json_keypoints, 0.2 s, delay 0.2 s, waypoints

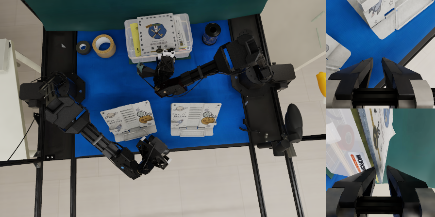R 104 -66 169, 94 -28 -21, 19 -8 98, 14. L -292 6 74, 48 -47 -74, -70 -72 1, 12. Camera -318 -2 941, 21 -1 -98, -8 -100 0
{"right": {"points": [-8.6, -32.1, 193.4, 100.7, -64.2, 152.1, 107.1, -67.0, 185.2]}, "left": {"points": [-350.3, 62.3, 162.8, -303.7, -6.0, 74.3, -281.2, 17.3, 74.1]}}

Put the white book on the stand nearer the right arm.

{"right": {"points": [-12.2, -31.3, 187.2, 96.8, -62.6, 142.8, 104.7, -65.4, 183.8]}, "left": {"points": [-350.6, 61.6, 162.3, -303.3, -5.7, 73.6, -281.5, 17.1, 73.5]}}
